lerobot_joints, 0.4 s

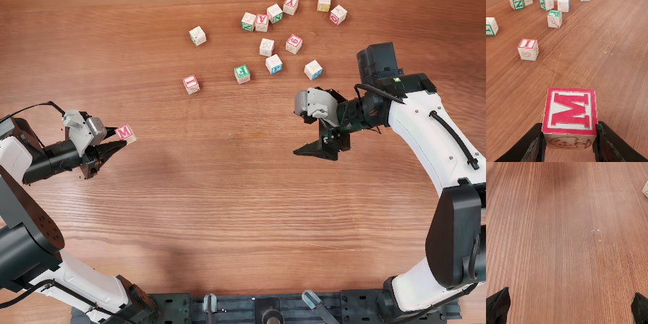R joints 7 100 71 -49 -49 -73, 331 -78 162, 4 76 -65, 100 -7 -2, 81. L joints 33 111 64 -47 63 94, 346 297 117, 48 -76 -43, -85 -52 -1, 29. Camera 30 19 905, 31 2 -95, -2 -100 -3
{"right_j1.pos": 7.4, "right_j2.pos": 99.8, "right_j3.pos": 71.3, "right_j4.pos": -49.0, "right_j5.pos": -48.8, "right_j6.pos": -73.0, "right_grip.pos": 89, "left_j1.pos": 33.4, "left_j2.pos": 110.8, "left_j3.pos": 64.1, "left_j4.pos": -47.2, "left_j5.pos": 63.3, "left_j6.pos": 94.5, "left_grip.pos": 32}

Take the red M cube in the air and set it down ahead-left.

{"right_j1.pos": 7.4, "right_j2.pos": 99.8, "right_j3.pos": 71.3, "right_j4.pos": -49.0, "right_j5.pos": -48.8, "right_j6.pos": -73.0, "right_grip.pos": 90, "left_j1.pos": 43.2, "left_j2.pos": 117.4, "left_j3.pos": 64.9, "left_j4.pos": -40.2, "left_j5.pos": 63.6, "left_j6.pos": 91.6, "left_grip.pos": 0}
